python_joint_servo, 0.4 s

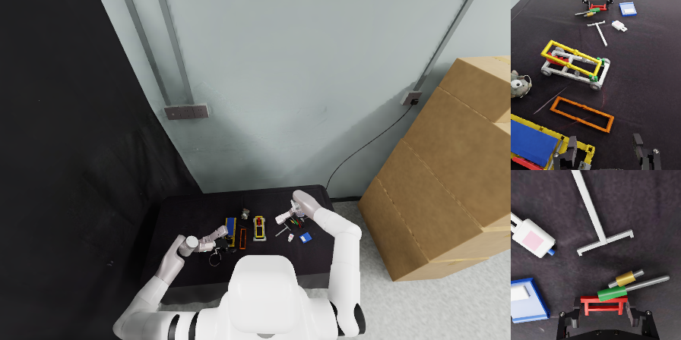R joints 85 26 -121 -51 16 12 59, 529 -281 16, 4 -13 -99, 98 22 1, 57. L joints -17 59 34 -103 -28 22 -47, 393 141 96, 25 -73 -64, -95 -33 0, 71. Camera -58 14 1181, 67 -3 -74, -7 -100 -3
right.servo_j([1.490, 0.446, -2.111, -0.897, 0.282, 0.212, 1.034])
right.gripper.move(0.057)
left.servo_j([-0.303, 1.025, 0.597, -1.792, -0.480, 0.384, -0.823])
left.gripper.move(0.071)

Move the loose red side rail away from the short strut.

right.servo_j([1.521, 0.466, -2.110, -0.936, 0.281, 0.227, 1.050])
right.gripper.move(0.045)
